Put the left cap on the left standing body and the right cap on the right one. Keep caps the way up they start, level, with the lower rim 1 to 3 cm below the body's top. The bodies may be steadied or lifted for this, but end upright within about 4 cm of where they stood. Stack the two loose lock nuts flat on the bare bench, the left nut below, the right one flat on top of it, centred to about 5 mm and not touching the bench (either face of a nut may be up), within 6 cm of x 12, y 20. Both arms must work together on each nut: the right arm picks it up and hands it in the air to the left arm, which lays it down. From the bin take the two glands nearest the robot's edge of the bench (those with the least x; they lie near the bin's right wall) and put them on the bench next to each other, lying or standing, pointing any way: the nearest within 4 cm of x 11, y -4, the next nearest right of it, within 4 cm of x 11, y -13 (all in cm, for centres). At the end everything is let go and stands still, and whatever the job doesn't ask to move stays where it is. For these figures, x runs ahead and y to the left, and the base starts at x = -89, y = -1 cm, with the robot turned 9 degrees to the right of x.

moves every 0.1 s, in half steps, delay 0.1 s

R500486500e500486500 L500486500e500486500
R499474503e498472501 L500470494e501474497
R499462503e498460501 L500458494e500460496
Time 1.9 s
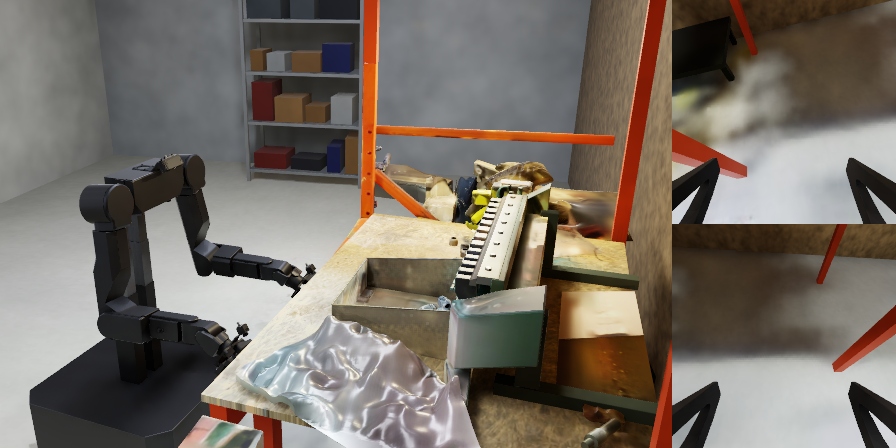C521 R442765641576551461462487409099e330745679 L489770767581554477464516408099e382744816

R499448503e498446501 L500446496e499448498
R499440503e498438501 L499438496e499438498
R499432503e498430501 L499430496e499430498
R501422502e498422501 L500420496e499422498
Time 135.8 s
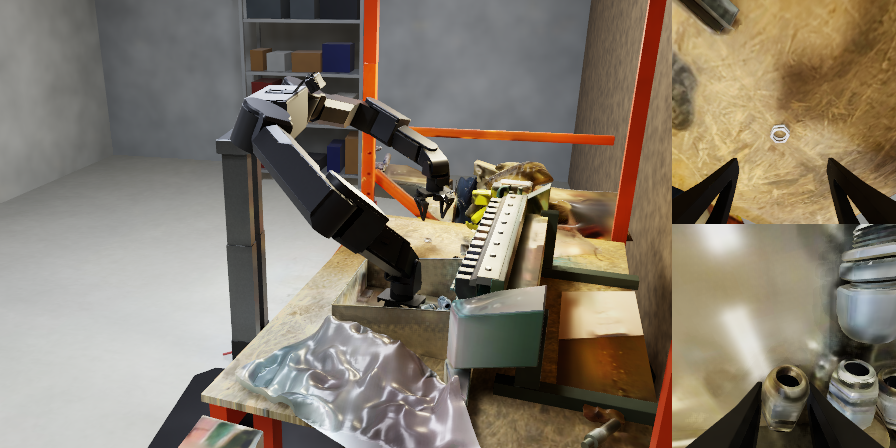C521 R539704590498600496588500452034e502600553 L580683742499600500407499463068e534600793

R500498500500500500468
R500498500500500500468
R505474503
R509450507
R515416518
R518394523
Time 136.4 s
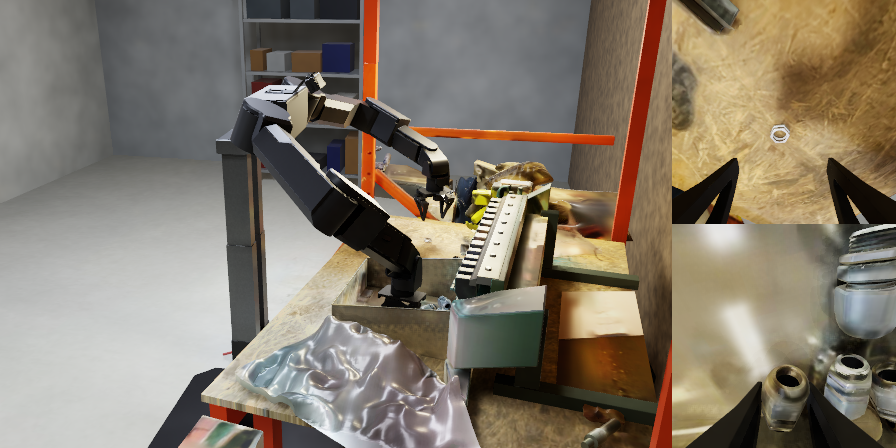C521 R539699591496600494588501453034e502598553 L580683742499600500407499463068e534600793

R514384526
R511384531
R511394545e484466488
R515406552e495476497
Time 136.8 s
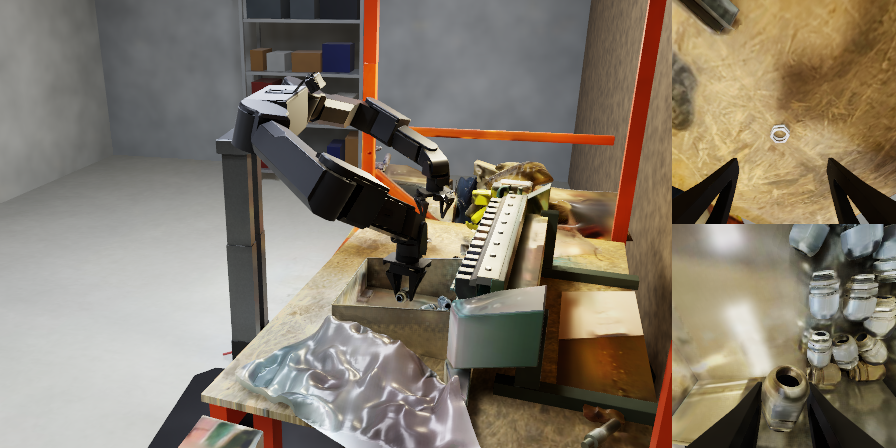C521 R542679596496600494588501453034e500589551 L580683742499600500407499463068e534600793

R511434567506498497490
R512452573
R508464574504494497490
R506472574504496497490
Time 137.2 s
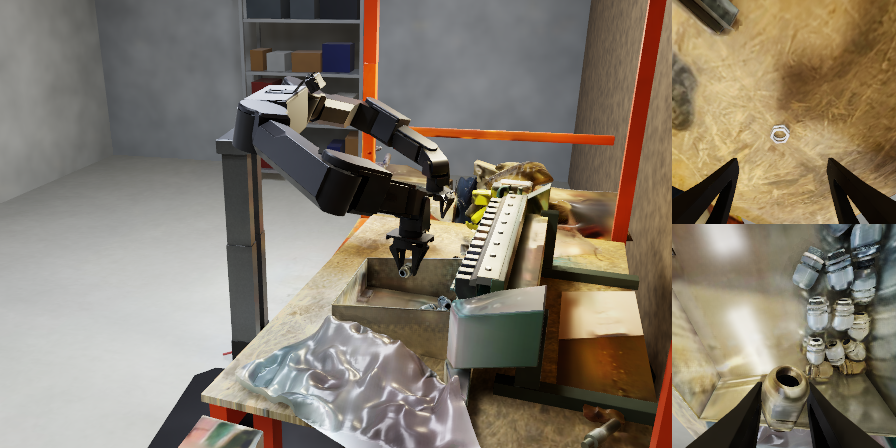C521 R545669606497600495587500452033e503587553 L580683741499600500407499463068e534600793

R506478574e550486534
R506482584504494499490e560484545
R500486553500492500490
R496490549
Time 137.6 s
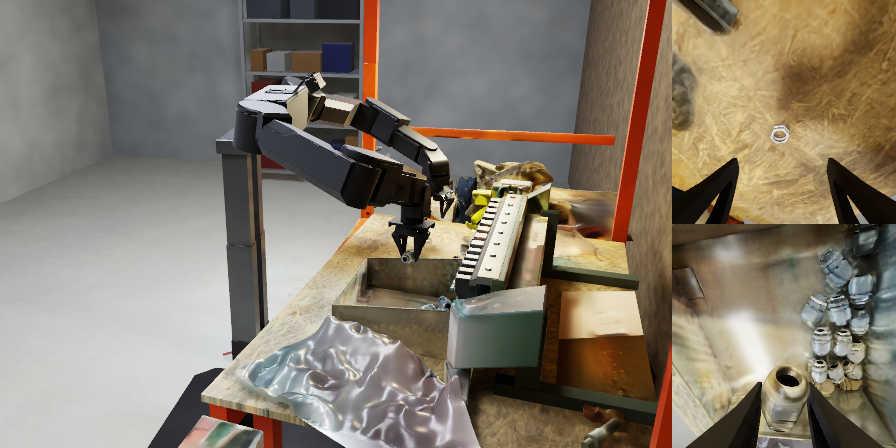C521 R547666620498600496588499452033e512586559 L580683741499600500407499463068e534600793

R499490559
R501488583e558486556
R497490559504494501490e541476542
R500488547
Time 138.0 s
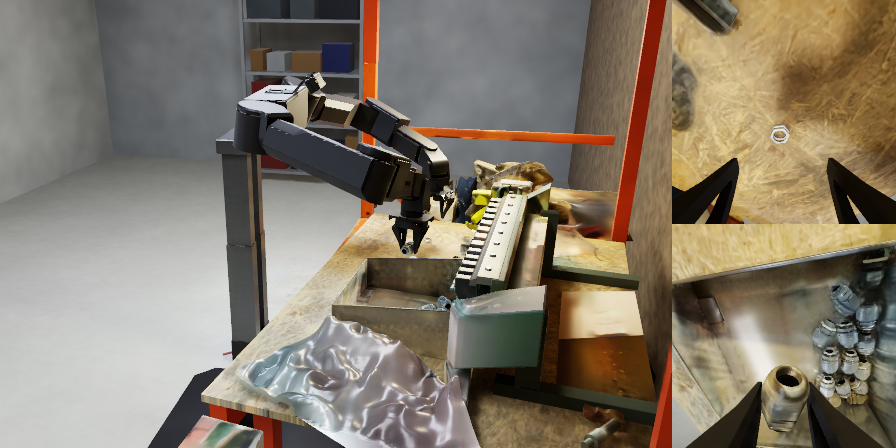C521 R548666632498600496588500452033e521586567 L580683741499600500407499463068e534600792

R502490552
R502492577
R505498580e552490571
R510508571e546492572
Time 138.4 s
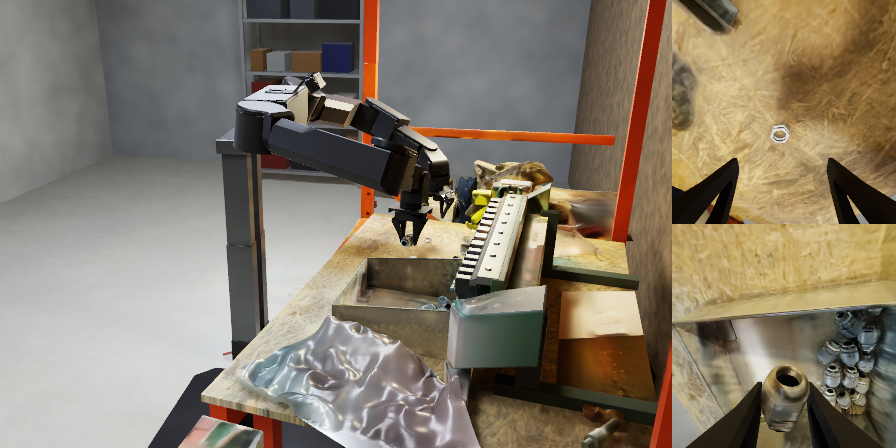C521 R549665644498600497588500453033e528585577 L580683741499600500407499463068e534600793

R511510555
R515516554
R513530555
R510540561
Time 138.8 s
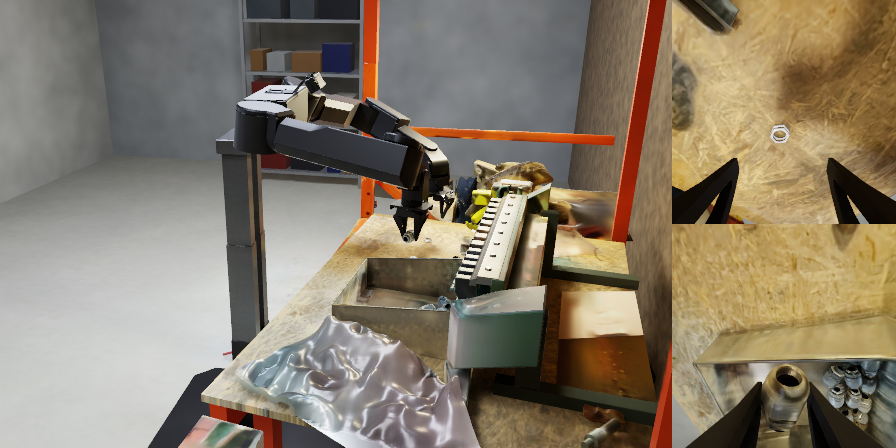C521 R552668656499600496589499453033e536586589 L580683741499600500407499463068e534600793

R509546555e527522569
R512550547e523520565
R514552538
R509560533
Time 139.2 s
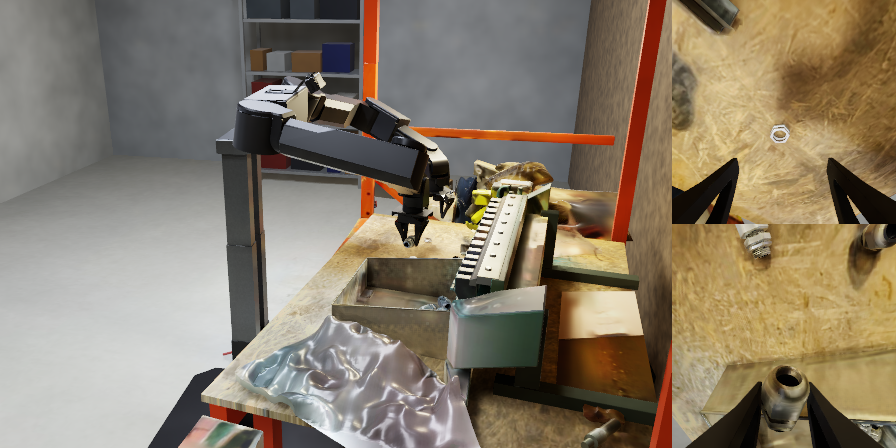C521 R554677668498600497589500454033e541592602 L580683741499600500407499463068e534600793

R506568525
R507566519
R505560507
R504550499e491546510
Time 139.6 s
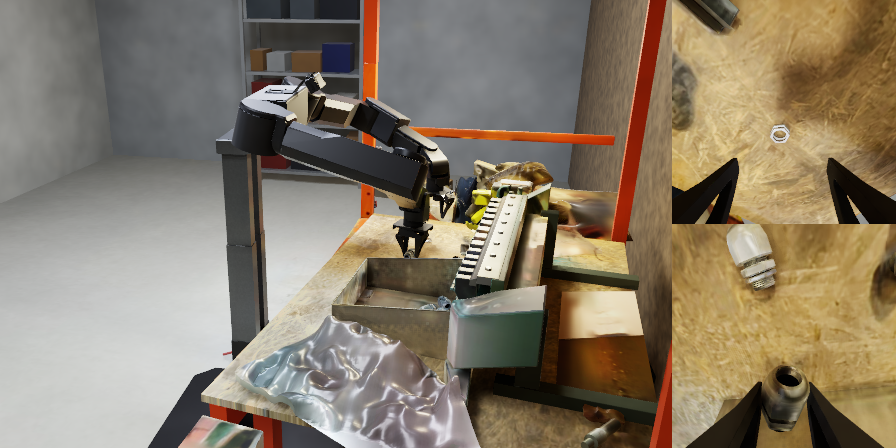C521 R555690674498600497588501453033e542601610 L580683741499600500407499463068e534600793

R501542494e490542500
R497534496
R503522495
R506516497
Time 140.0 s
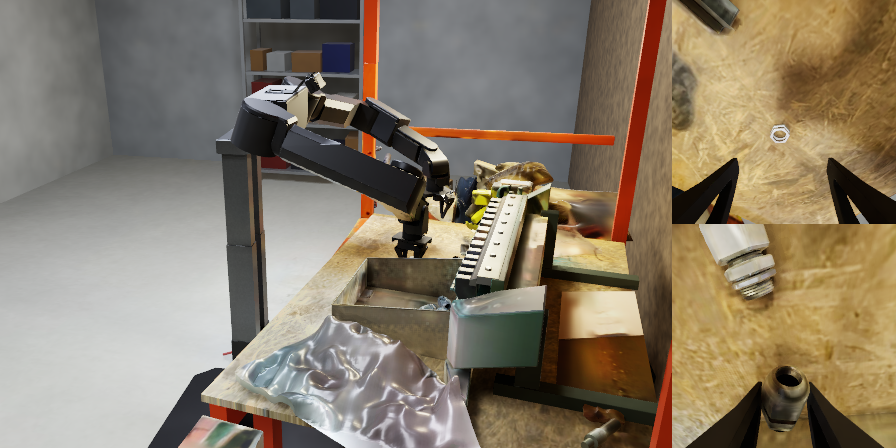C521 R555698674497600496588501453033e541608612 L580683741499600500407499463068e534600793

R500516500
R496516503
R496516501
R498514498e491522497
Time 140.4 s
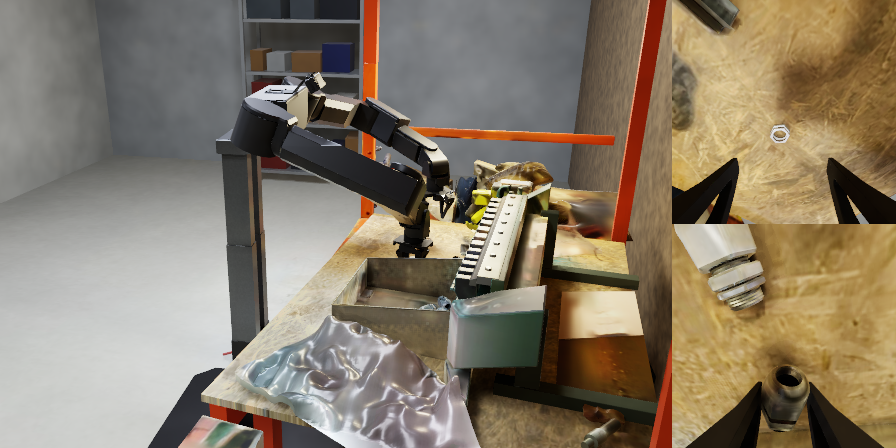C521 R556701674498600497588501452033e541610612 L580683741499600500407499463068e534600793

R498514498e491522495
R496508501
R503500493
R505494495
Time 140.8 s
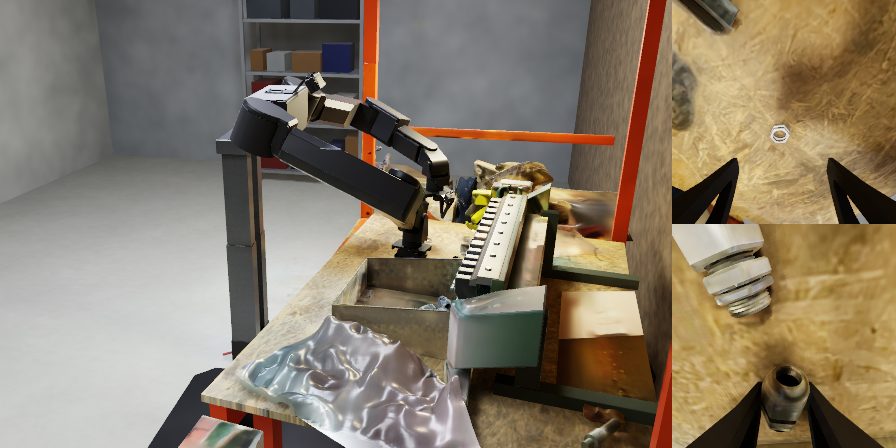C521 R555704674497600496588501453033e540614613 L580683741499600500407499463068e534600793

R505494495
R505494495
R505494495
R503496495
R502496498
R502498498
hold
R501498496
R499498496
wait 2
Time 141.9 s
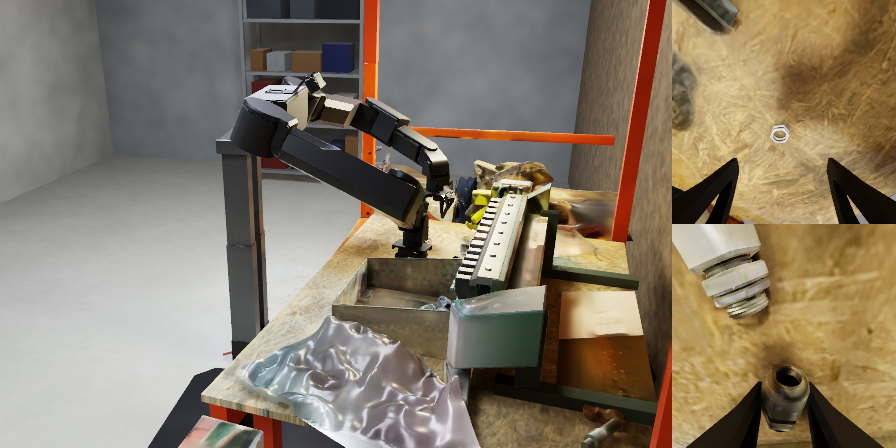C521 R555704674497600496588501453033e540614612 L580683741499600500407499463068e534600793

hold
hold
R500498500500500500532
R500498500500500500532
R500498500500500500528
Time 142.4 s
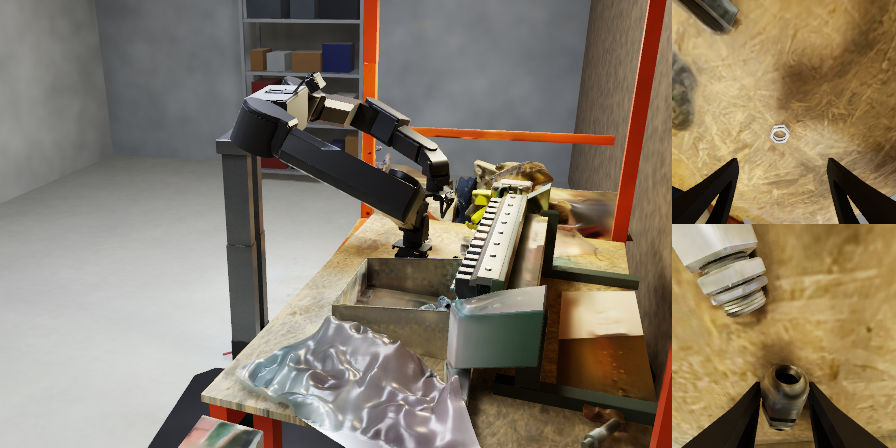C521 R555704674497600496588501453046e540614612 L580683741499600500407499463068e534600793

R498496500500500500508
R500498500
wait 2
R500470502
R500442502
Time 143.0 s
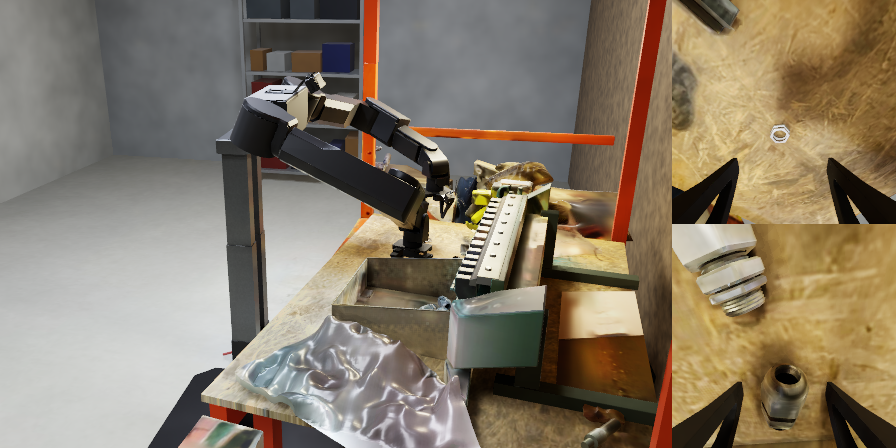C521 R555704674497600496588501452063e540612612 L580683741499600500407499463068e534600793

R504406513
R508388523
R505382534
R503384534
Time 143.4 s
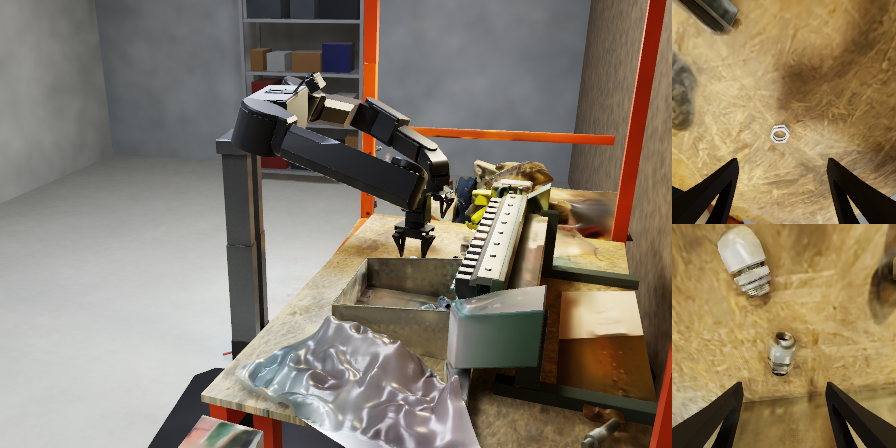C521 R557687675497600495587500451063e541604609 L580683741499600500407499463068e534600793

R500428524
R497472517
R489498508
R487502508
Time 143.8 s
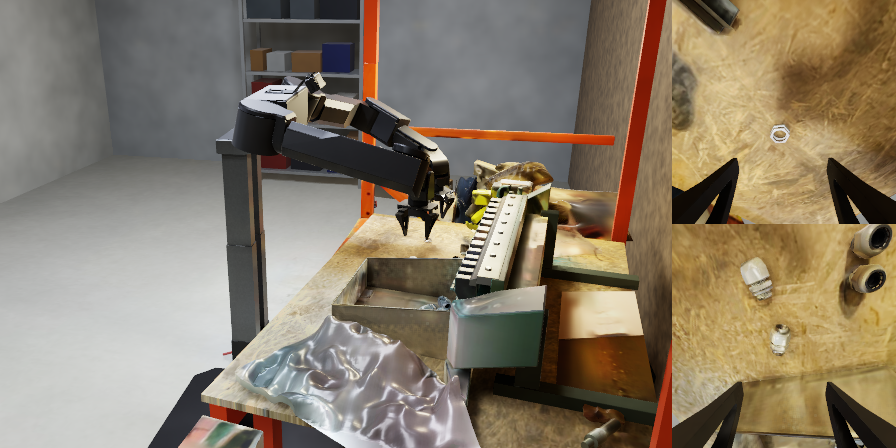C521 R559674678499600496587499452063e543596609 L580683741499600500407499463068e534600793

R487502508
R489502508
R489502506
R493502505
R495500505
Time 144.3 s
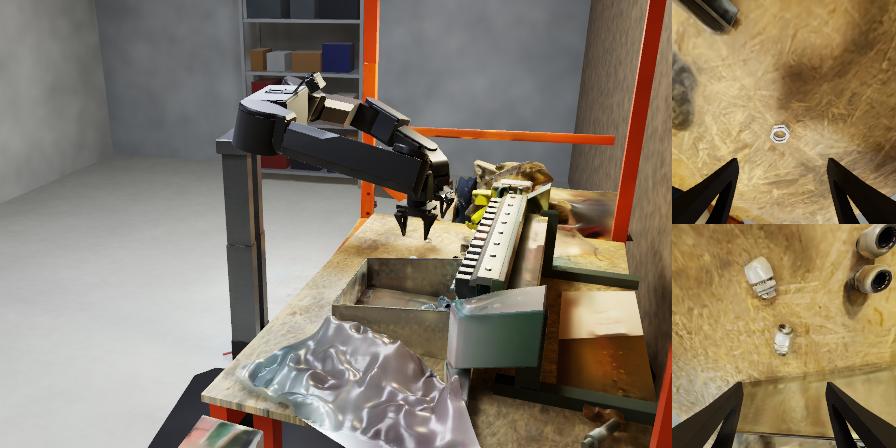C521 R558675678498600497588500452063e543597609 L580683741499600500407499463068e534600793

hold
hold
hold
hold
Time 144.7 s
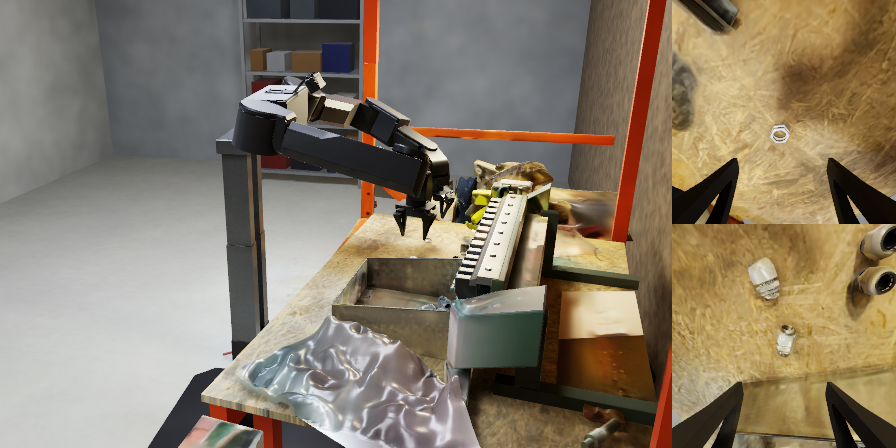C521 R557675679498600497588500453063e543597609 L580683741499600500407499463068e534600793

hold
hold
hold
hold
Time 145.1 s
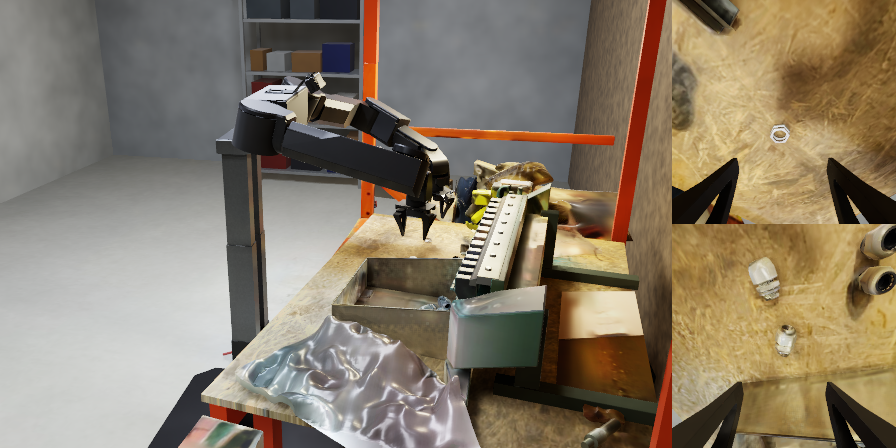C521 R557675679498600497588500453063e543597609 L580683741499600500407499463068e534600793

hold
hold
hold
hold
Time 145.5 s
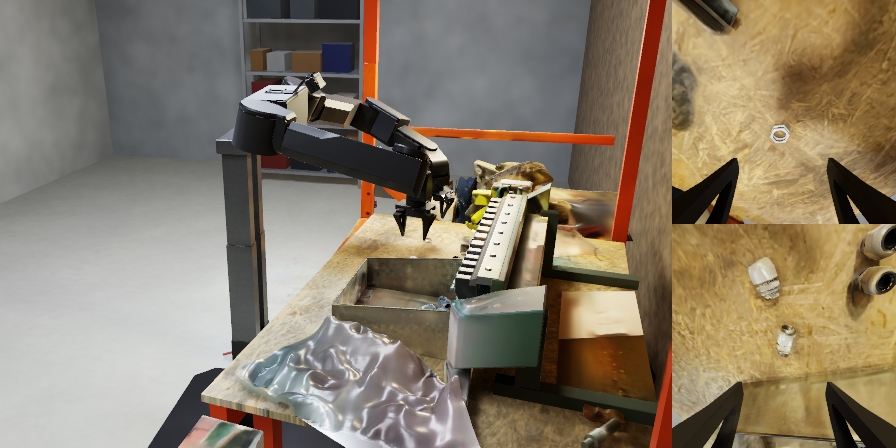C521 R557675679498600497588500453063e543597609 L580683741499600500407499463068e534600793

hold
hold
hold
hold
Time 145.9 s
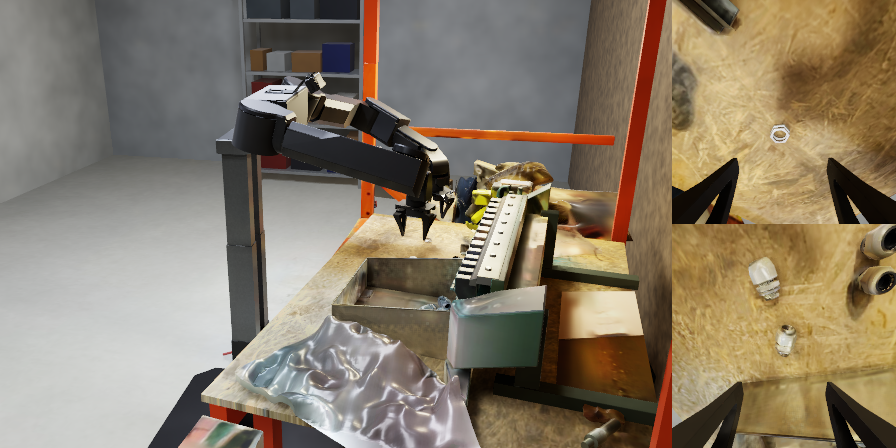C521 R557675679498600497588500453063e543597609 L580683741499600500407499463068e534600793

done
